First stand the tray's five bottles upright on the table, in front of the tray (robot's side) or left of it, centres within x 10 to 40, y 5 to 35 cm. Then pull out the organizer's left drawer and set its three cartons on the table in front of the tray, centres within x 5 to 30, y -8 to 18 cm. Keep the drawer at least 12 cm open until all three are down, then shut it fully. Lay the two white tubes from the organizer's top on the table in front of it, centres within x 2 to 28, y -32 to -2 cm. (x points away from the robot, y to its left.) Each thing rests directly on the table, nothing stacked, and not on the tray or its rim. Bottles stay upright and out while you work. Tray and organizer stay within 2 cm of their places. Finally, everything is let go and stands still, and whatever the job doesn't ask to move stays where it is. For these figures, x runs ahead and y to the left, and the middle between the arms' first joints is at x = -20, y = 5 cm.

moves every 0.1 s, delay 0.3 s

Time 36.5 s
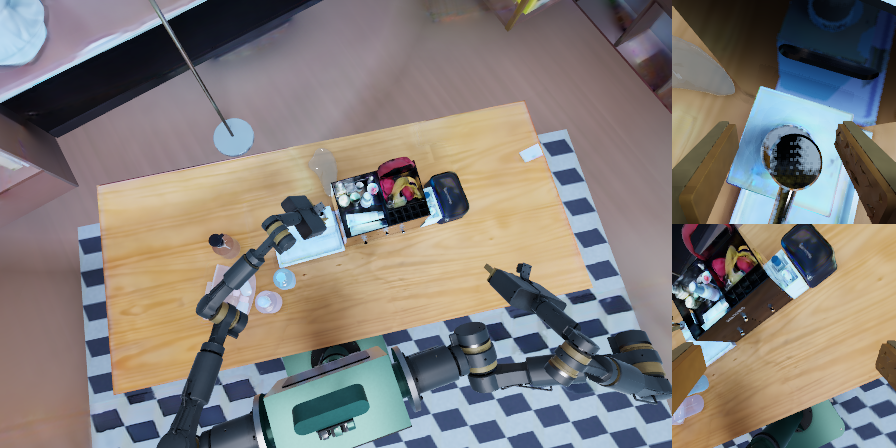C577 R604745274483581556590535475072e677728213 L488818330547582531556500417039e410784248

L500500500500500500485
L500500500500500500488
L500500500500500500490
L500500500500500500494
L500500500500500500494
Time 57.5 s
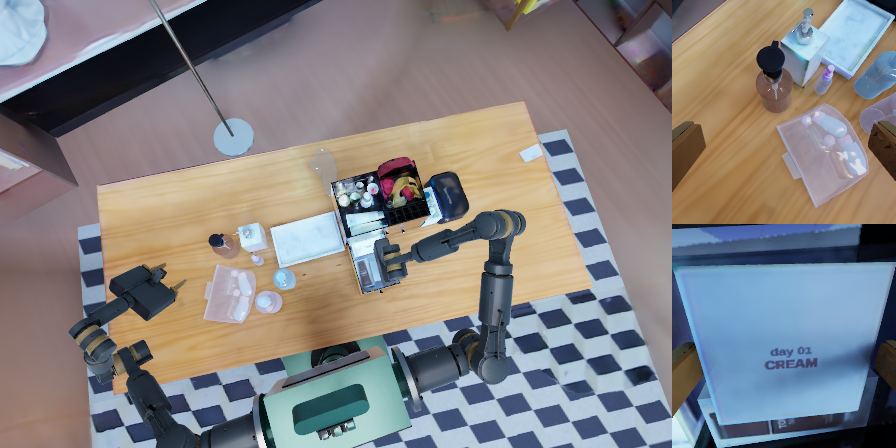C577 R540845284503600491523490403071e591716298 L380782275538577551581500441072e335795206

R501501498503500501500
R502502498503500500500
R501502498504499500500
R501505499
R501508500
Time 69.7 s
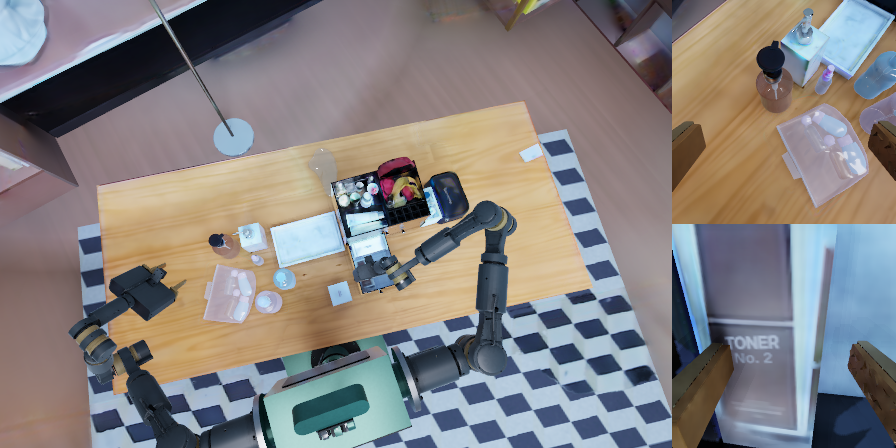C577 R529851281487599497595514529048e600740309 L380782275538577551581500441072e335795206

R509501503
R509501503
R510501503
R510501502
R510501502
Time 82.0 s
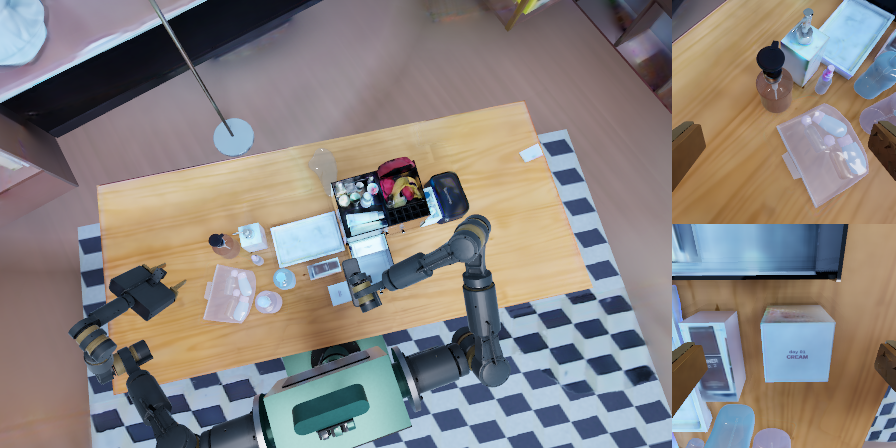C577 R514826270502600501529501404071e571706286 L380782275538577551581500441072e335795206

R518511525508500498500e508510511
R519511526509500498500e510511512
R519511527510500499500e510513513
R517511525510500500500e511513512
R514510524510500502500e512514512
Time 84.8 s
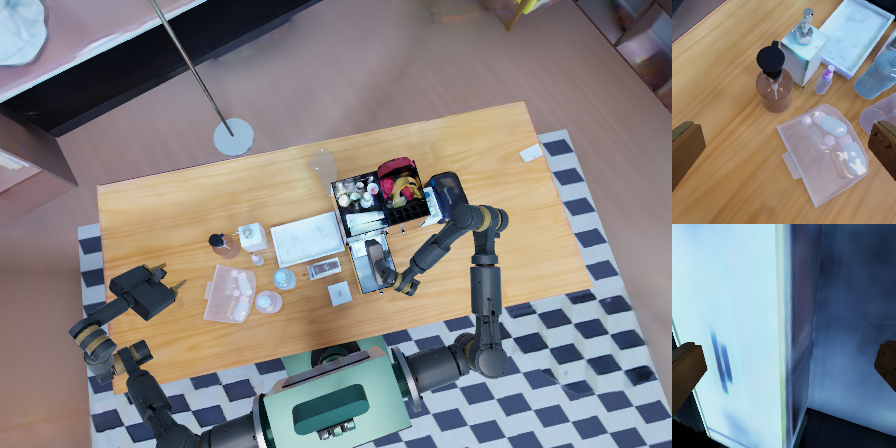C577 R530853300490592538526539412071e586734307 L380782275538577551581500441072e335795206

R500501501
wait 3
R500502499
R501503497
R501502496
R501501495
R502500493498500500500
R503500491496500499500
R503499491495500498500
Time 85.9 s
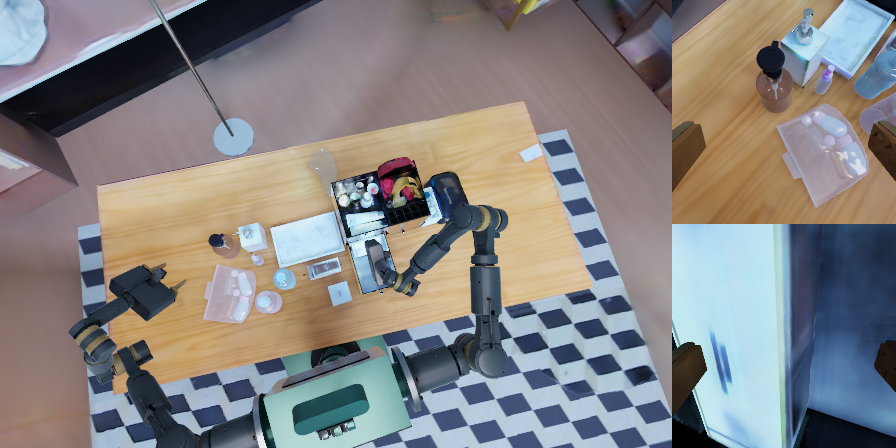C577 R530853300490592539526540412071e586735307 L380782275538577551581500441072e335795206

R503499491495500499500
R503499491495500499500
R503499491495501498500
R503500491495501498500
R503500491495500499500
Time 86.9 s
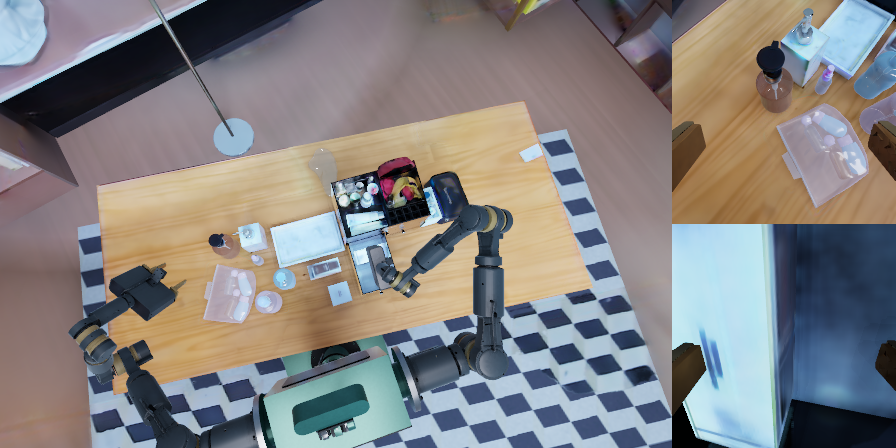C577 R533852291494597523528523407072e588730305 L380782275538577551581500441072e335795206

R503499490495500499500
R503499490495501498500
R503499490494501498500
R502499495497500500500
hold
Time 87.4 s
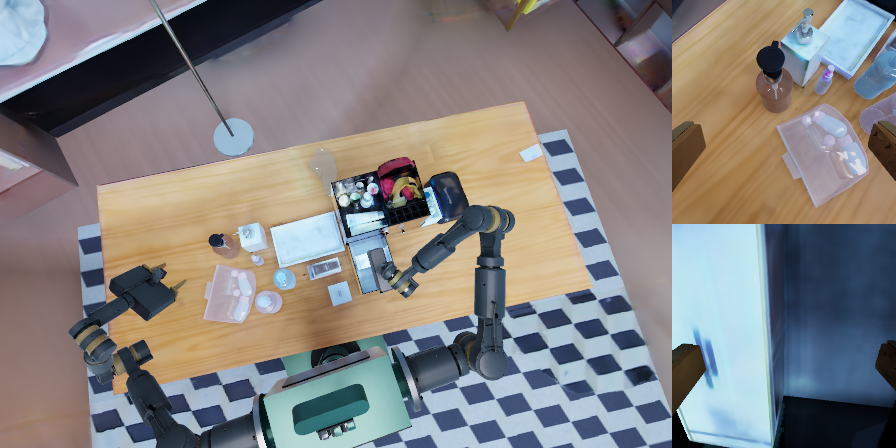C577 R534851286497599513528514405072e590729305 L380782275538577551581500441072e335795206

R501490499499500499500
R501479499498500499500
R496470511495500499500
R493465522492500498500
R495480515495501499500
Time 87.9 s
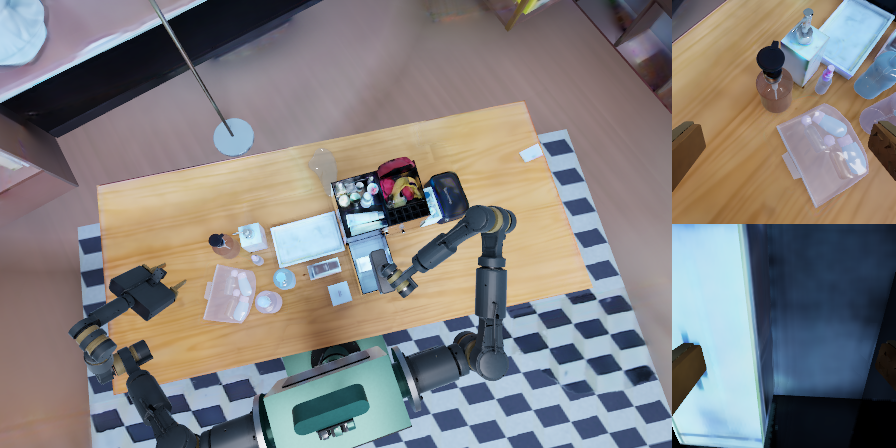C577 R536848282500600507528507404072e591727304 L380782275538577551581500441072e335795206

R497497504
R500502500
R500502500
R500500500
hold
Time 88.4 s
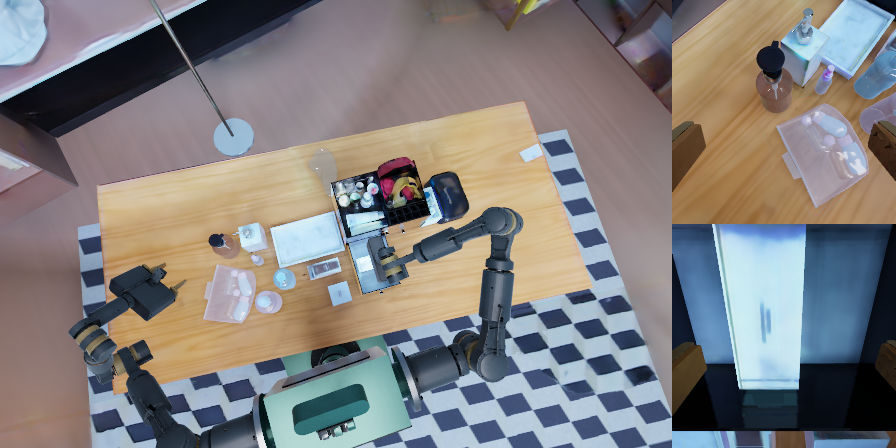C577 R534838288502600500529500404072e597722302 L380782275538577551581500441072e335795206

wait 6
R499503505
R499506511
R499506513
R499504508
R500507502
R500512500
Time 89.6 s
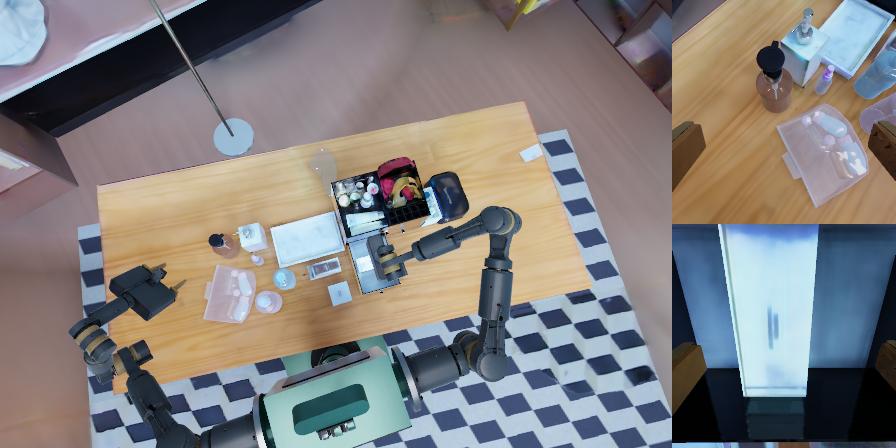C577 R534840291502600500529499404072e596724303 L380782275538577551581500441072e335795206

R500514499
R501515500
R501514500
R500514499
R500514499
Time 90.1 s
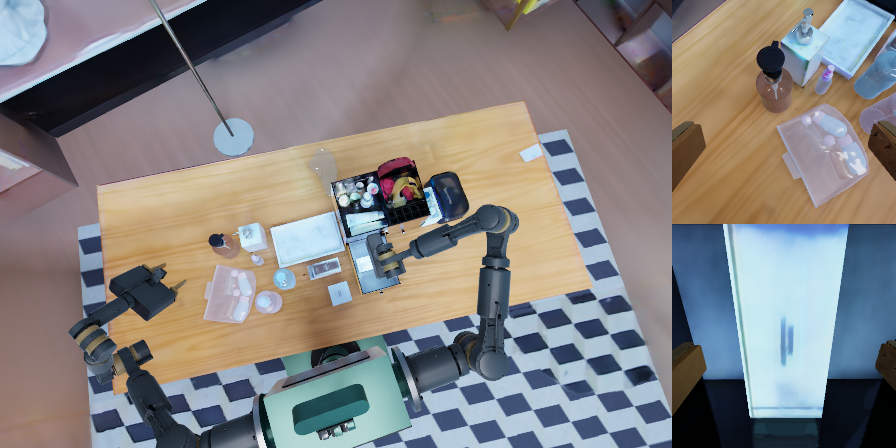C577 R534845292502600500529499404072e595727304 L380782275538577551581500441072e335795206

R501510500
R501507500
R500506500
R500504499500501500495
R500501500500501500495
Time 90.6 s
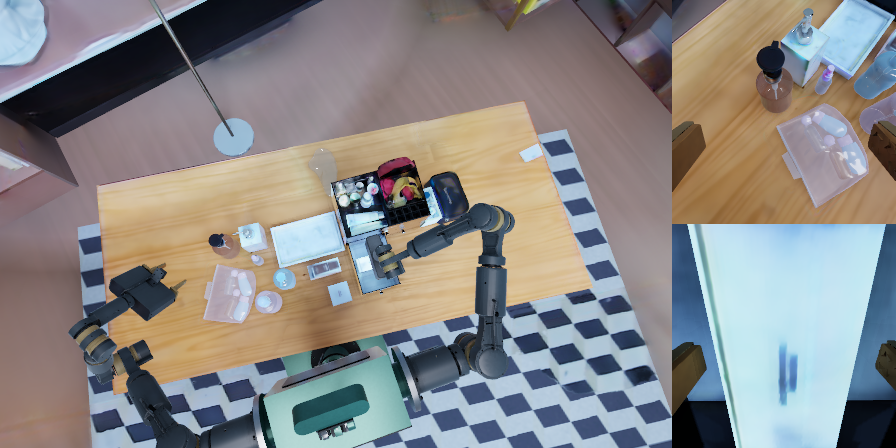C577 R534851292502600500529499404072e593731306 L380782275538577551581500441072e335795206

R500500500500500500489
R500500500500500500489
R500500500500500500489
R500500500500500500489
R500500500500500500489
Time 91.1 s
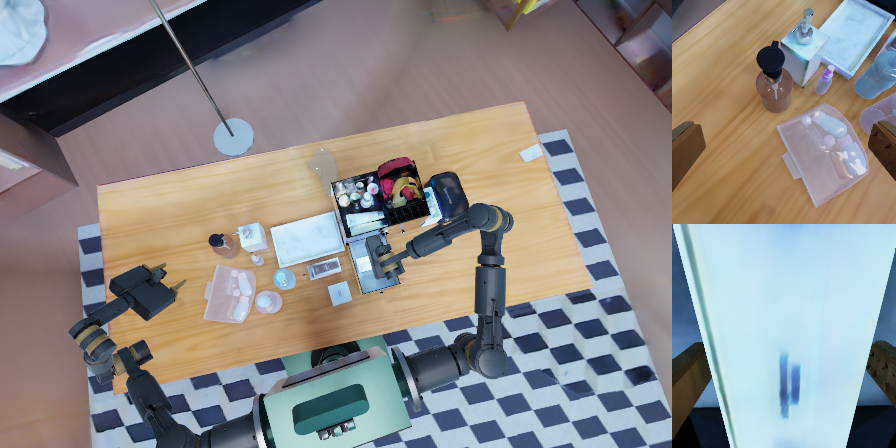C577 R534853292502600500528499404061e593732306 L380782275538577551581500441072e335795206

R500500500500500500489
R500500500500500500489
R500500500500500500489
R500500500500500500495
R500500500500500500495
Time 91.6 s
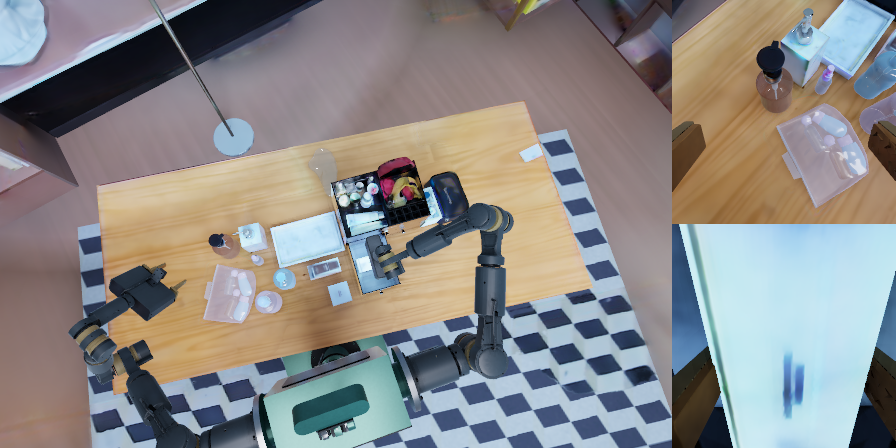C577 R534853292502600500528499404049e593732306 L380782275538577551581500441072e335795206

R500493500500500500495
R500486500500500500505
R500471500
R499458501
R498453501
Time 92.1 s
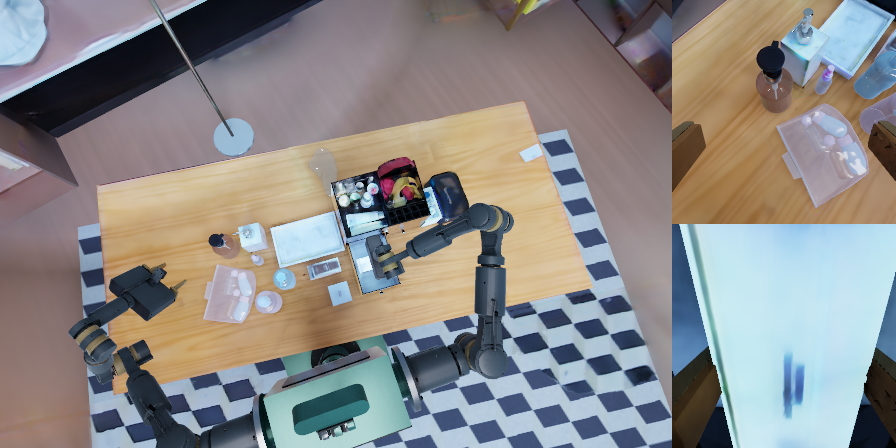C577 R534851292502600499528499404049e593731306 L380782275538577551581500441072e335795206

R499454501
R489465495
R479478489
R477482487
R476482486
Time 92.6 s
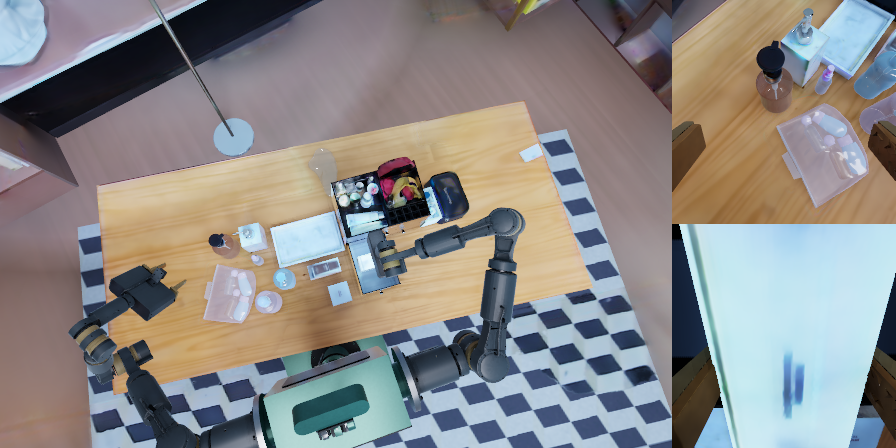C577 R533830292502600499528499404050e599720301 L380782275538577551581500441072e335795206

R486490492e486489493
R496497498e494493495
hold
hold
hold
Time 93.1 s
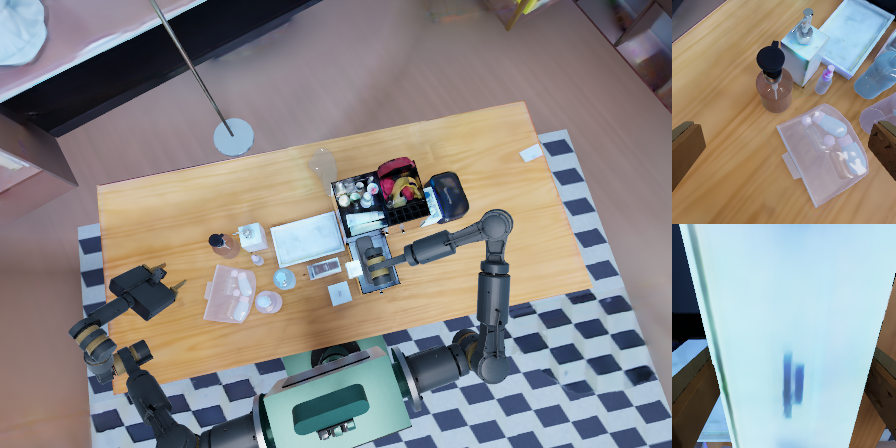C577 R524822285502600499528499404050e591715298 L380782275538577551581500441072e335795206

R494499500e493499499
R479499497501500499500e476498497
R459499490e454497493
R442498480502499500500e439496486
R432498469e429498479
R430500458e427501471
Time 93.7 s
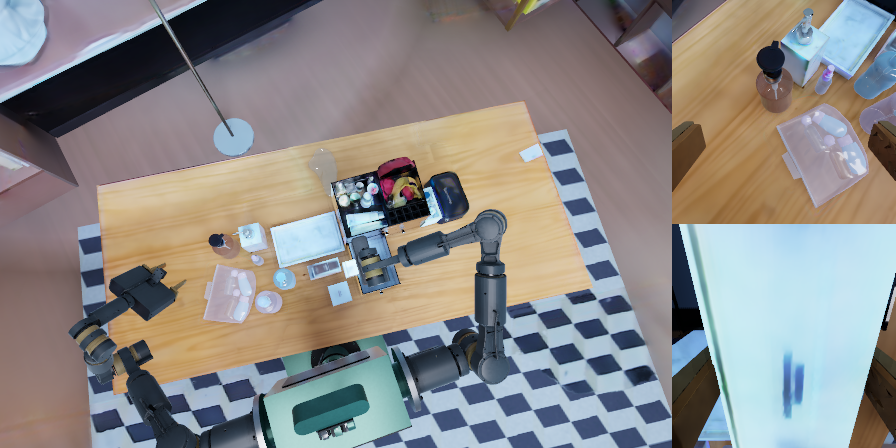C577 R518822285503600500528499404050e584714296 L380782275538577551581500441072e335795206

R432501449e430503465
R443502448499499501500e442504465
R456502453e456504469
R475501470499499500500e474503480
R491501488e490502492
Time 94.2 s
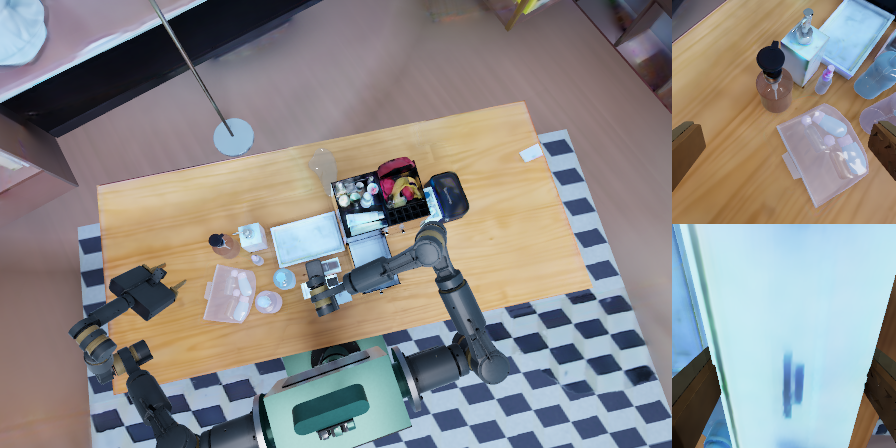C577 R483822264502600501528501404049e551714283 L380782275538577551581500441072e335795206

R498500499
R500500500
hold
hold
R500507502e499506504
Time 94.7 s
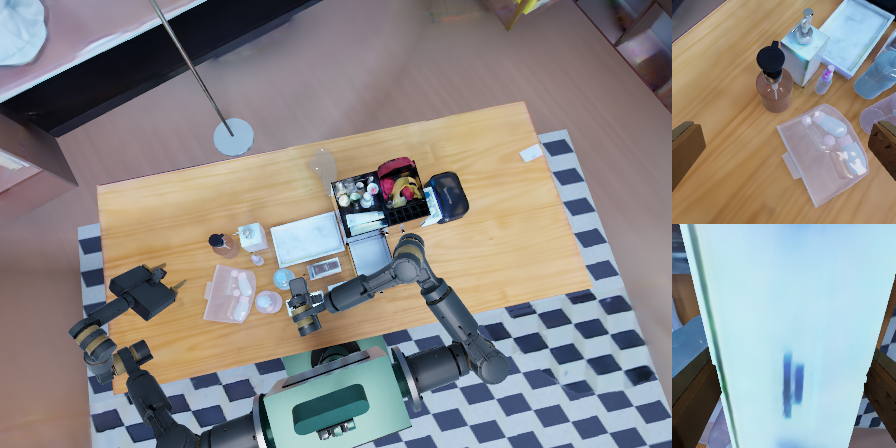C577 R474822254502600500529499404049e539717276 L380782275538577551581500441072e335795206

R500524506e495522514
R501544506500501499500e491540523
R502557502e488554526
R501558496e490557522
R501549490499499500500e492550516
R501532491e496533509
R502513494e499513503
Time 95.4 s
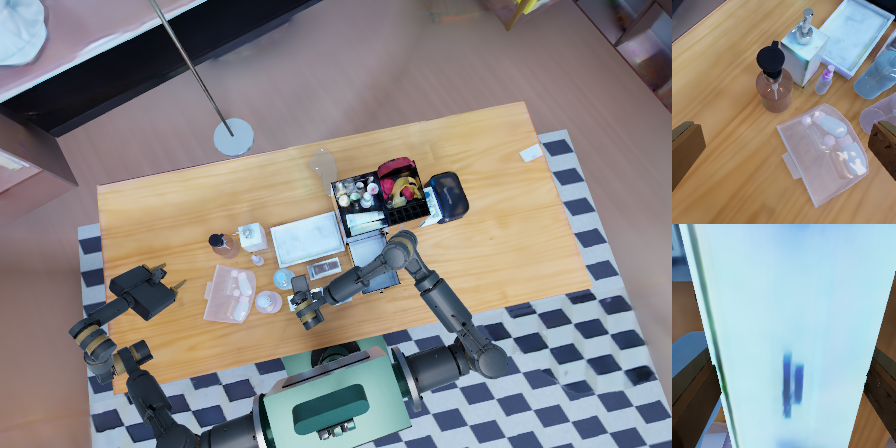C577 R474841257502600502527501404049e536732284 L380782275538577551581500441072e335795206

R501503498
hold
hold
hold
R500504500
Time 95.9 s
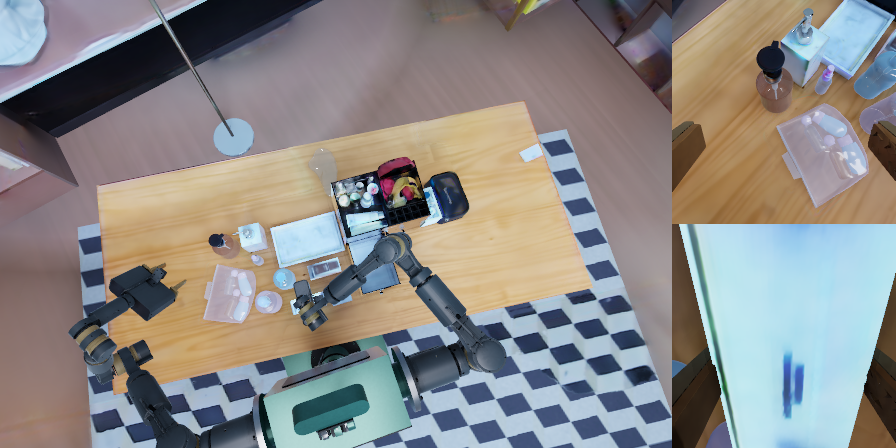C577 R474852254502600500528500404049e534745288 L380782275538577551581500441072e335795206

R500507500
R500506500
R500505500
R500502500499500500514
R500500500499500500514e499495498
R500500500500500500508e498494497
hold
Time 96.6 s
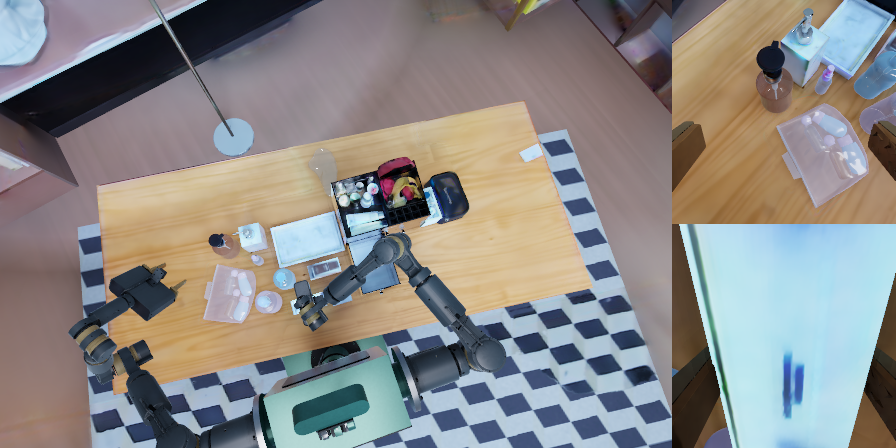C577 R474855254502600500529500404052e534746288 L380782275538577551581500441072e335795206

hold
hold
R500488500
R500477500
R514472499
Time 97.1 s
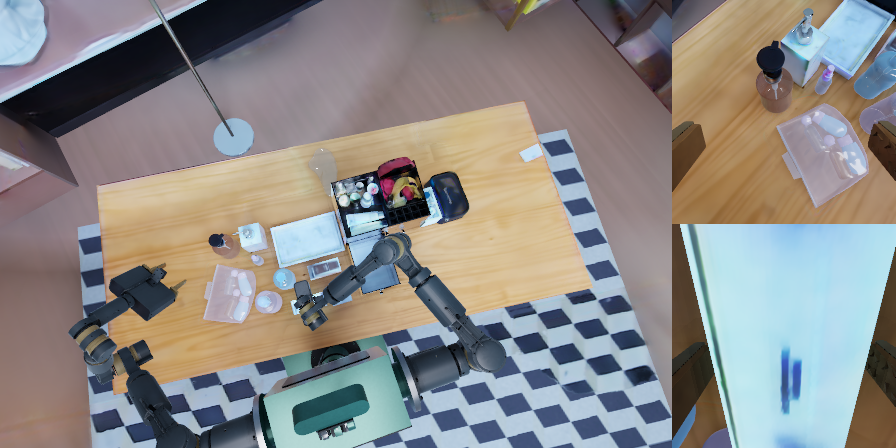C577 R474855254502600500529499404063e534745288 L380782275538577551581500441072e335795206

R530473498
R536473498e526460501
R536472499e527458498
R536471501
R534473499
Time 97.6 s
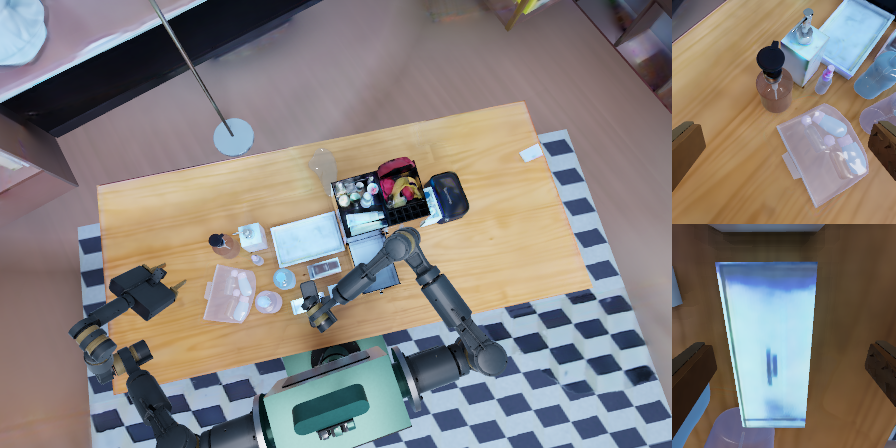C577 R482843253502600499529499404063e541735289 L380782275538577551581500441072e335795206

R535472498
R535472498e534465493
R520484499e519477492
R505495502
hold
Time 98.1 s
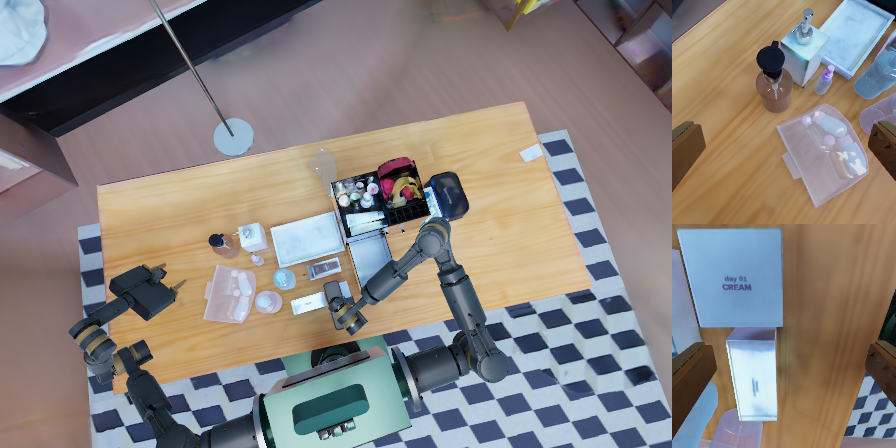C577 R502828252502600499529499404063e556718290 L380782275538577551581500441072e335795206

hold
R508505500499500499500e505507507
R528516501496499498500e519527528
R550527499492499496500e537552547
R562534492489500496500e549571551
R561533484488501498500e555577542
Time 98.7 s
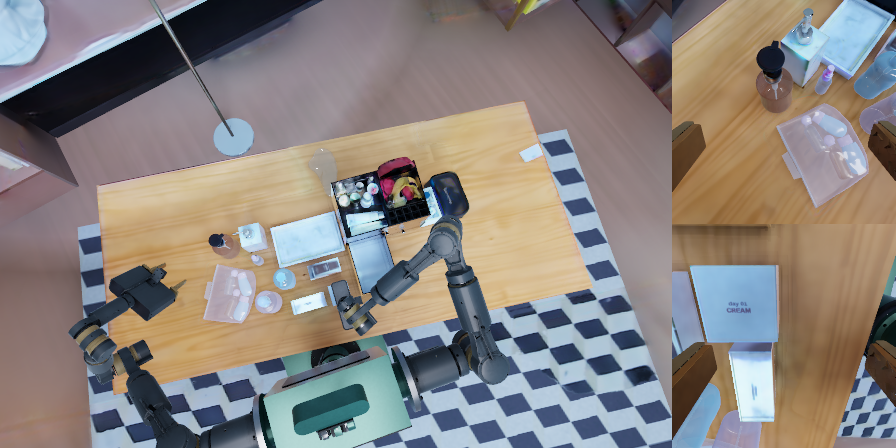C577 R508827253502600499530498405063e563717291 L380782275538577551581500441072e335795206

R551524483490503499500e550566527
R532514485493502499500e533544514
R512504494e511515504
R502501499
hold
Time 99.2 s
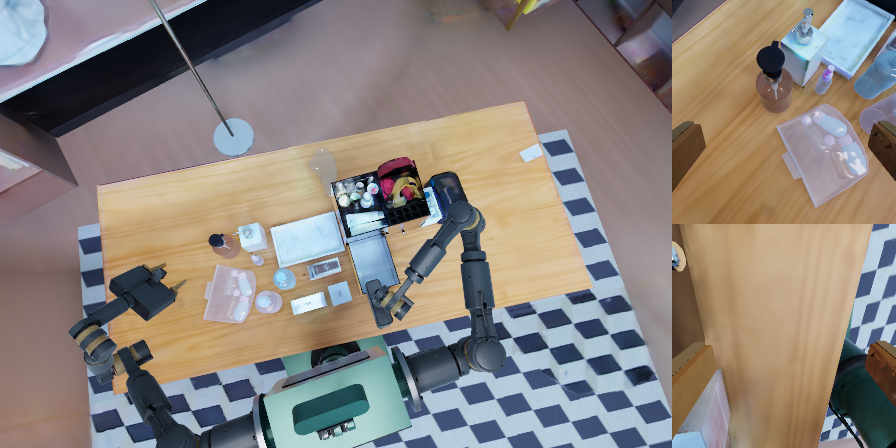C577 R536841247507598482529481406063e585747311 L380782275538577551581500441072e335795206

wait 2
R499502504502501500500e499499500
R495508517507501501500e496496499
R490514533512502502500e494493498
R487516546517503503500e492491497
R485516556521502504500e490489496
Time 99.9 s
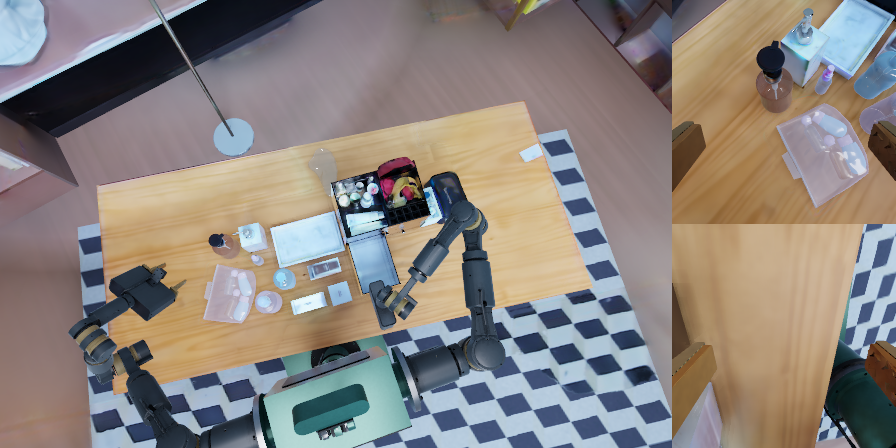C577 R537843248506598483528482406063e587751312 L380782275538577551581500441072e335795206

R485514562522501505500e489488496
R484509566524500506500e489487495
R485503561523499506500e488489495
R486499555520498505500e490489495
R487496547517497505500e491490495
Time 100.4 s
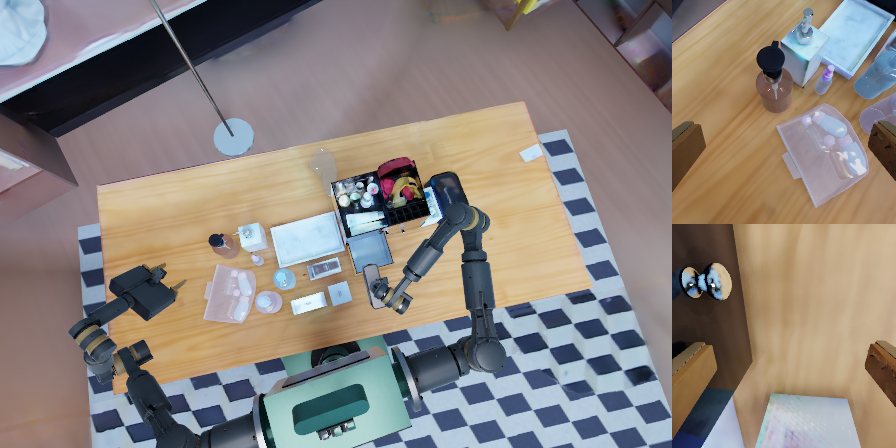C577 R528851277497598519524519405063e583746310 L380782275538577551581500441072e335795206

R491496533513497504500e493493496
R495497519508498502500e496497498
R498499507503499500500e498499499
hold
hold
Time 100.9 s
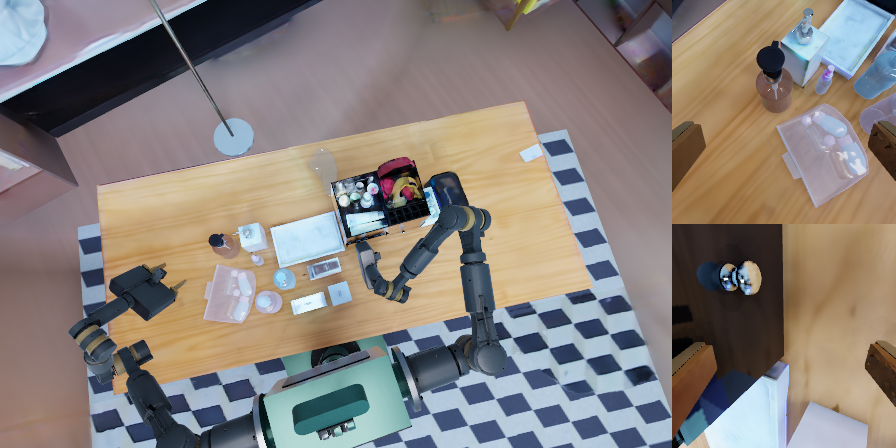C577 R521850301487586549524551417063e578741308 L380782275538577551581500441072e335795206

hold
hold
R500500501
R500500502
R499500502
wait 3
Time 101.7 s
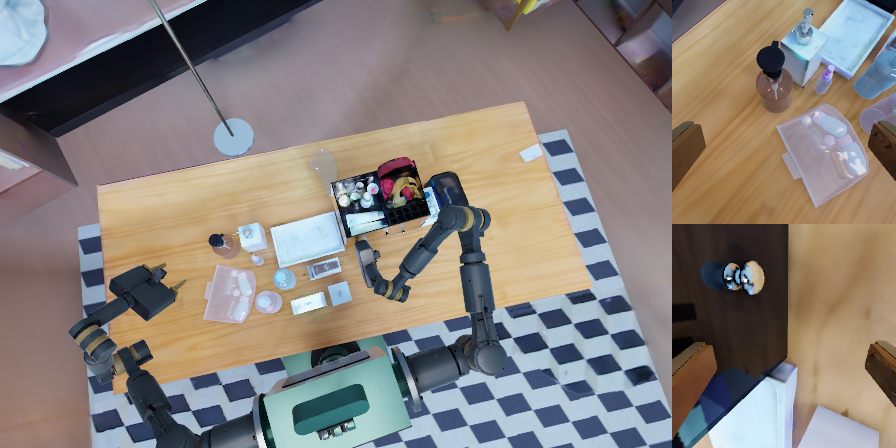C577 R521850302486586550525551418063e578740308 L380782275538577551581500441072e335795206

hold
R503489492
R505478483
R515465490494500499495
R525457501488500497495
R529451509488502497489
R527451508488501498489
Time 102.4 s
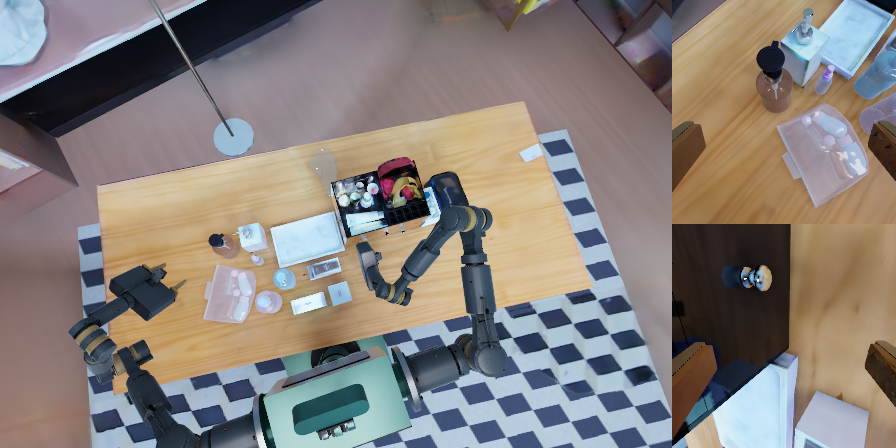C577 R523843299487587548526550417062e581735306 L380782275538577551581500441072e335795206

R520453517489501498489
R513456526491501498489
R502463537494501500489
R494471543497501500489
R491472548498501500492
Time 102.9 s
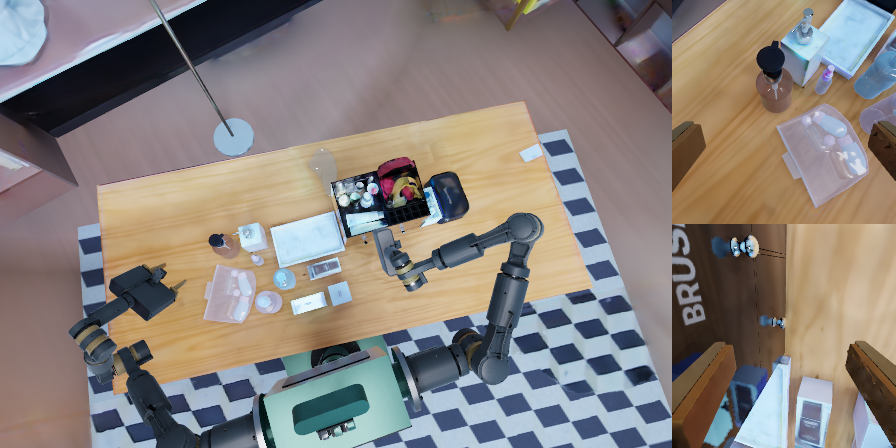C577 R536820304494596527529527408044e608716297 L380782275538577551581500441072e335795206

R491472547e489493498
R494484526e490491496
R499496506
hold
hold
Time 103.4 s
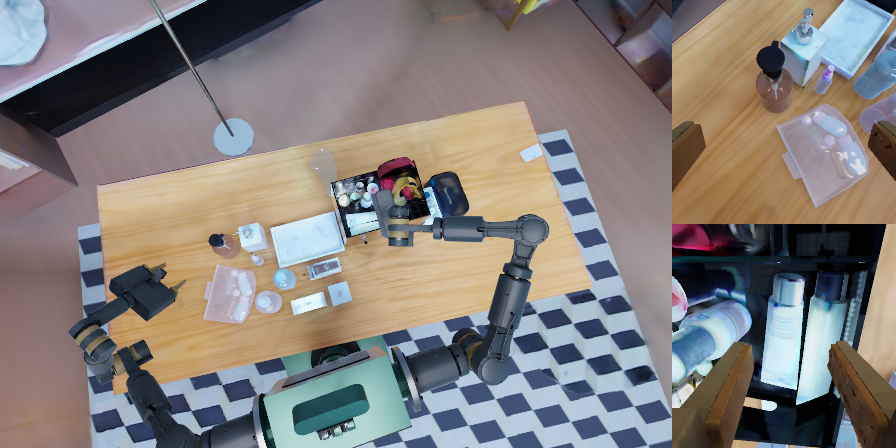C577 R534804326495597522528522407031e611714295 L380782275538577551581500441072e335795206

R501515503e498506505
R502541507e495517512
R504546505e495518513
R504523501e497509506
R502505499
hold
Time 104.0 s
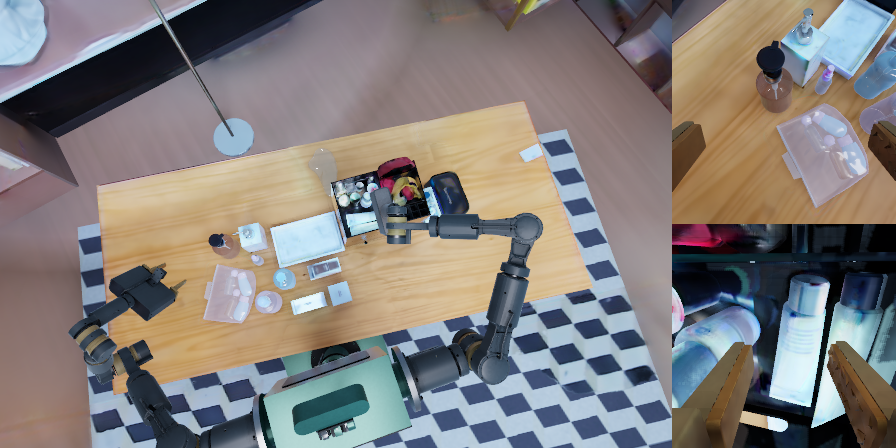C577 R533814329495597523528523407031e610716297 L380782275538577551581500441072e335795206

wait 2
R500504501
R500508502
R500509501
R500510501
R499506504
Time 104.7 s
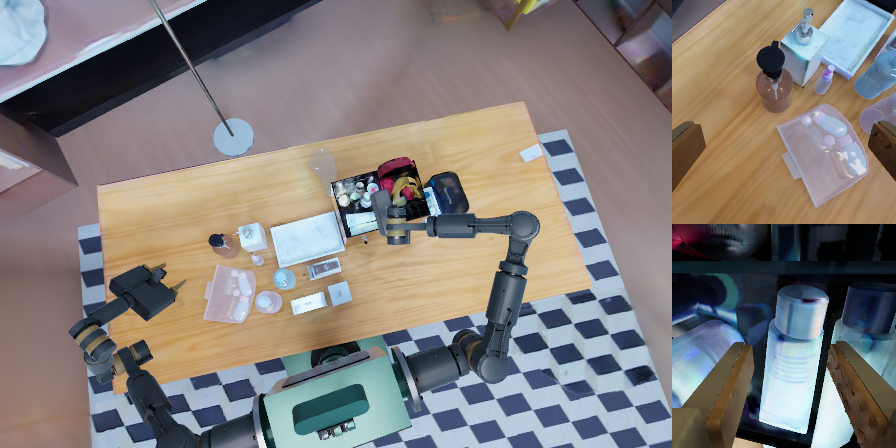C577 R534818329495597522528523407031e609719299 L380782275538577551581500441072e335795206

R498501506
R498500506
R498500507
R498500507e494497499
R498500506e493496499
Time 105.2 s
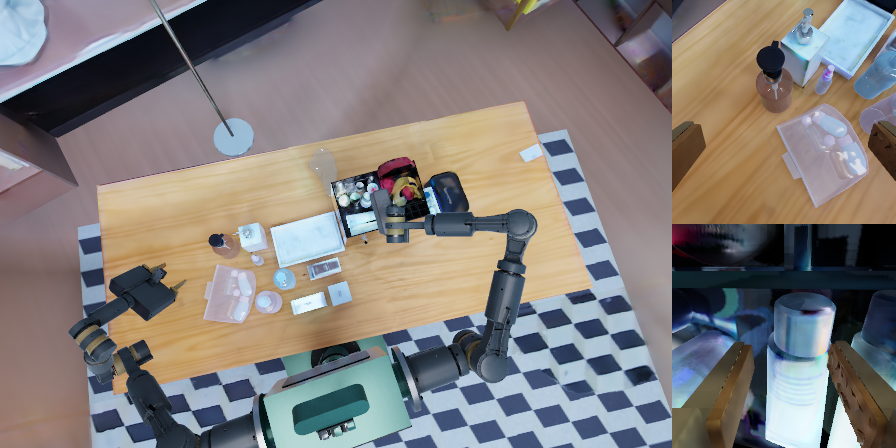C577 R534821331495597522528523407031e608720300 L380782275538577551581500441072e335795206

R500501504
hold
hold
R500498497
R501496494
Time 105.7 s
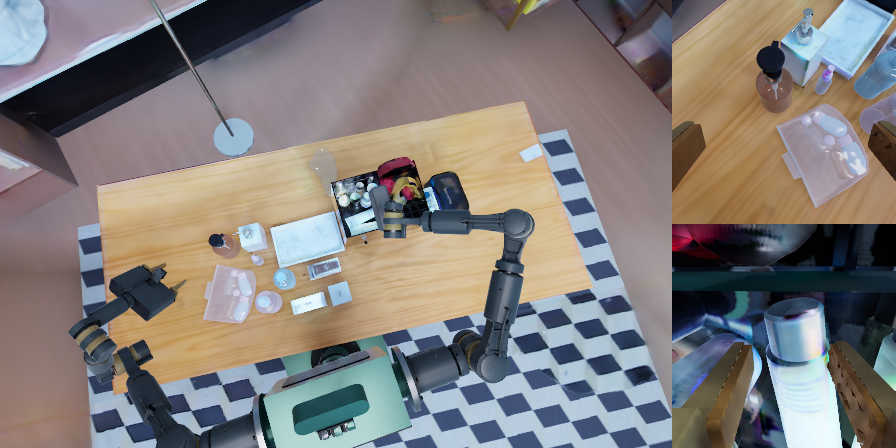C577 R533822334495597522528522407031e606720300 L380782275538577551581500441072e335795206

R502488494499500500509
R502481494499500500509
R500487497
R500496499
hold
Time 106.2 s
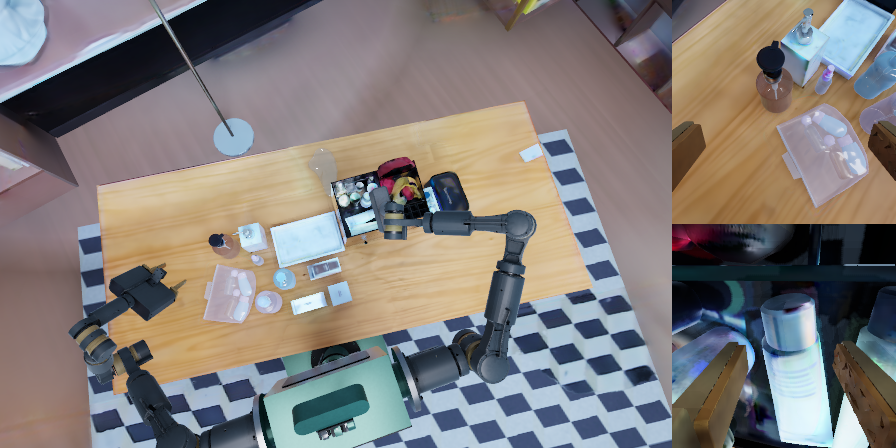C577 R534818332495598521528521406037e607719299 L380782275538577551581500441072e335795206

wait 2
R499503499504497501500
R498507498508494502500
R499509499505496501500
R500508501
R499508502
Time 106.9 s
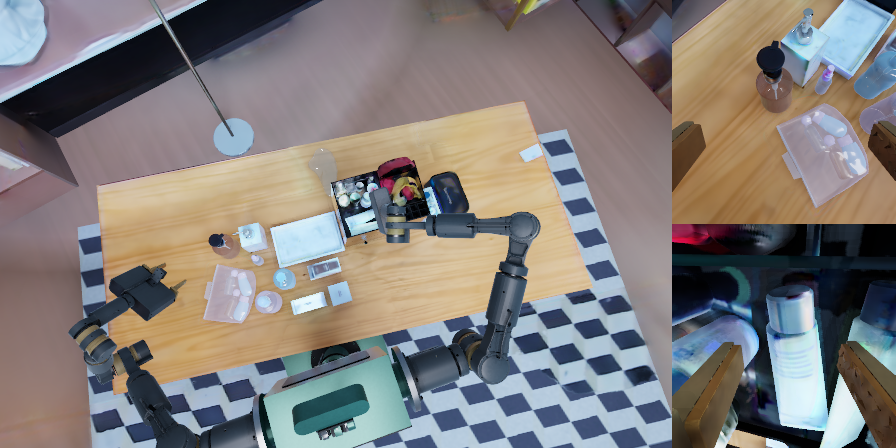C577 R533817331493597525531526409039e608717298 L380782275538577551581500441072e335795206

R499509502
R500509502
R500509502
R499509502
R499509502
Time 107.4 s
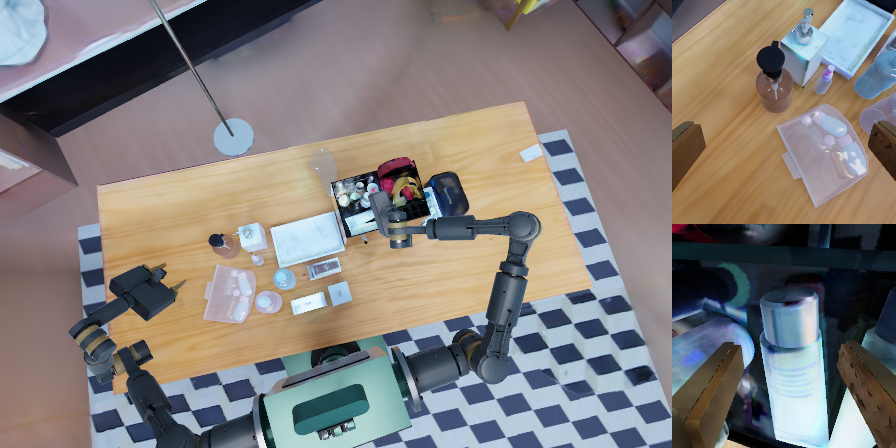C577 R533821332492596528533529410039e608718298 L380782275538577551581500441072e335795206

R500505501500500500493
R500501500500500500493
R500500500500500500485
R500500500500500500485
R500500500499500500485
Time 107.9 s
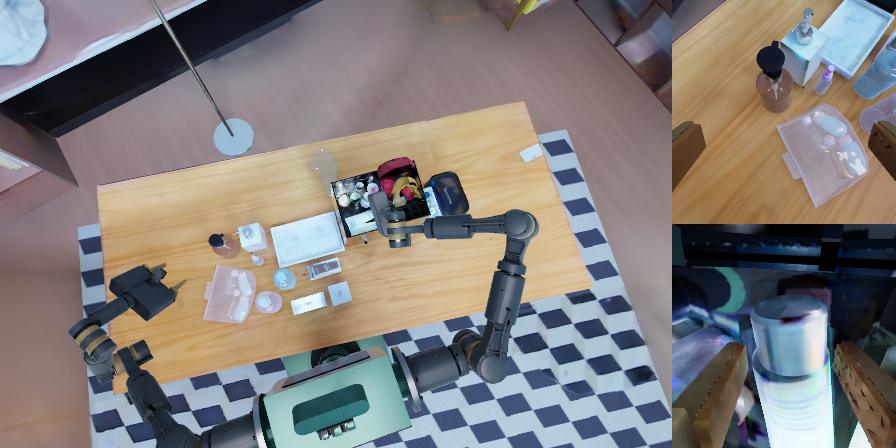C577 R532824333492596528533529410035e607720299 L380782275538577551581500441072e335795206

R500500500500500500493
R500500500500500500493
R500500500500500500493
hold
R501498500500506500490
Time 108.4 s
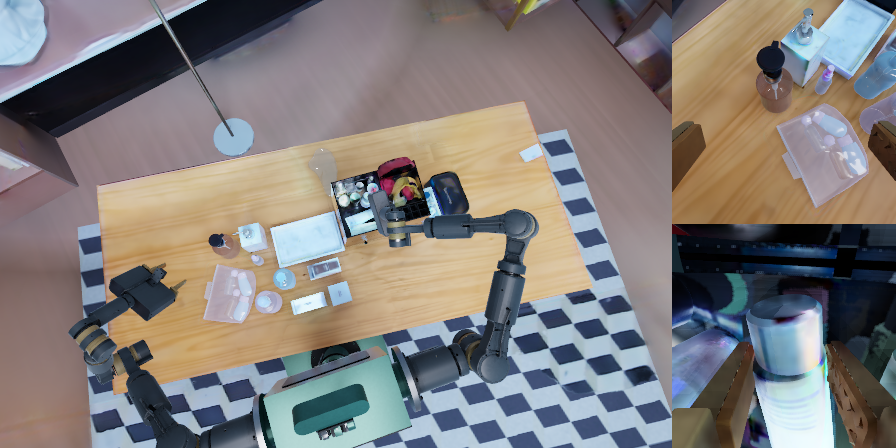C577 R532824333492596528532529410027e607720299 L380782275538577551581500441072e335795206

R500496500500511500490
R500495500500512500490
R499494500500512500490
R501475495500507500490
R502456491
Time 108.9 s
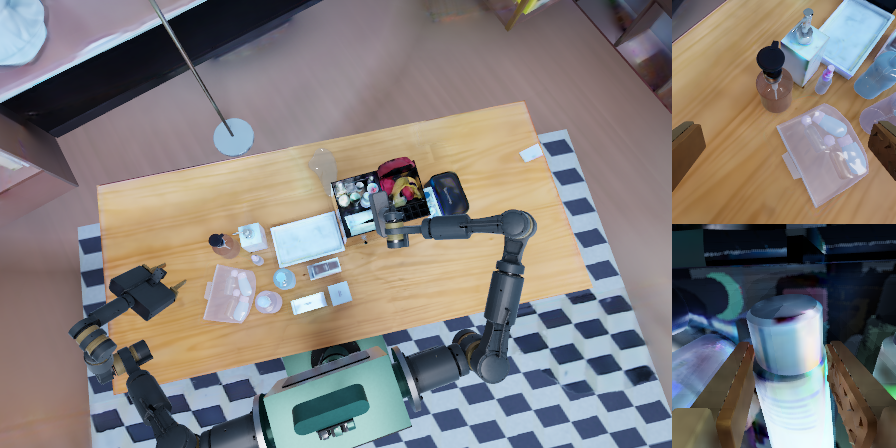C577 R533824332495596528522528407027e606718299 L380782275538577551581500441072e335795206

R507457479
R514467467
R517471463
R517470462
R516471463
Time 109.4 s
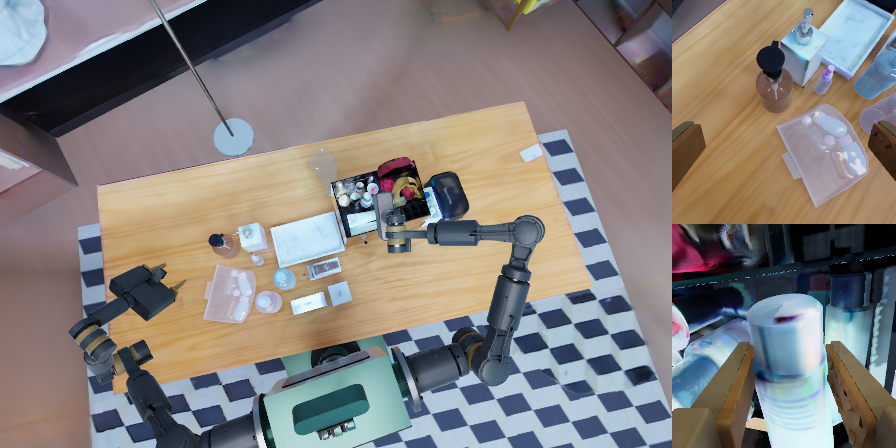C577 R535809325498596528514528405027e609710292 L380782275538577551581500441072e335795206

R516471463
R509483479
R501495496
hold
hold
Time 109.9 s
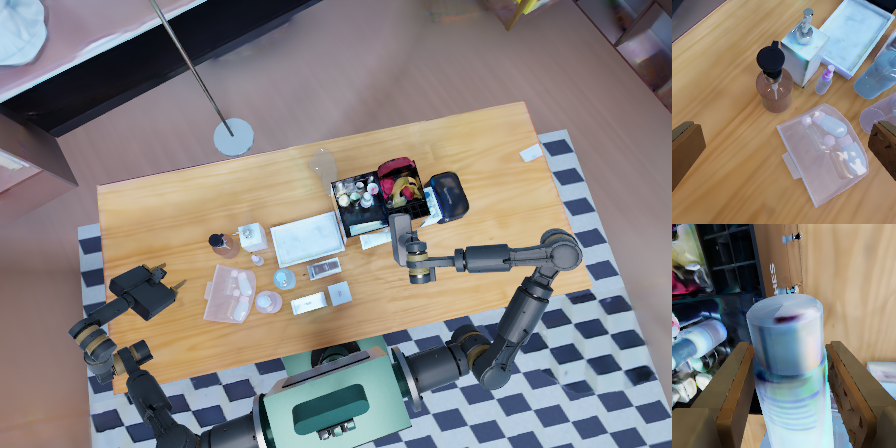C577 R544794306498596528514528405027e620701280 L380782275538577551581500441072e335795206

hold
R501503500e499502503
R503511501500499498490e497508510
R506522502499499495490e494516520
R509532502499499493490e492524527
R509540501499498493490e491532532
R508547498498497493490e491541536
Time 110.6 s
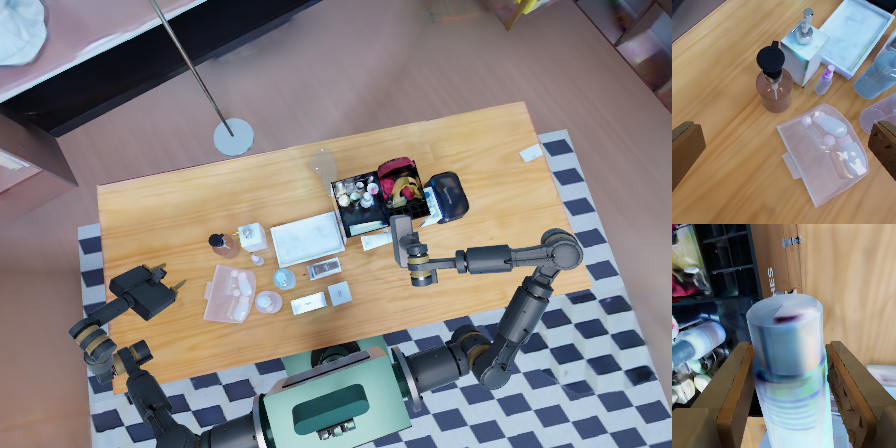C577 R546796306499596529515529405027e620704283 L380782275538577551581500441072e335795206

R507550496499497494490e491550537
R504550492500497496490e493556534
R501550488499497498490e494561530
R499549484499498501490e496565526
R497546481499499503490e498567520
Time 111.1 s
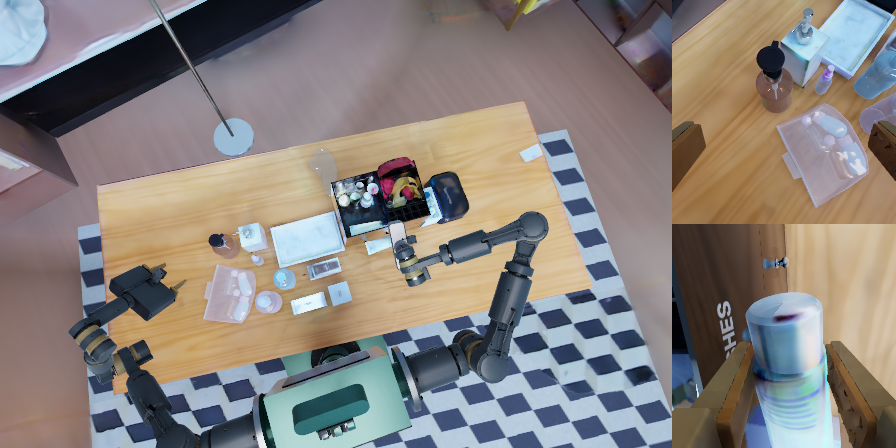C577 R550819307510595530523527406027e615724299 L380782275538577551581500441072e335795206

R495542479499500504490e499567514
R494537478499502505490e500563508
R494531478498503506490e502558502
R494525479498503507490e504550498
R496519482499503506490e504541496
